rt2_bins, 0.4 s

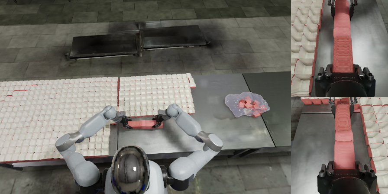R 459 -134 86, 1 53 -85, 100 -1 0, 54. L 461 36 84, -1 -53 -85, -100 1 0, 54. Camera -86 -46 1451, 52 -3 -86, -5 -100 0

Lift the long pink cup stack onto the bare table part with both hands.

0 119 128 107 128 128 128 146 118 129 107 128 128 130 146
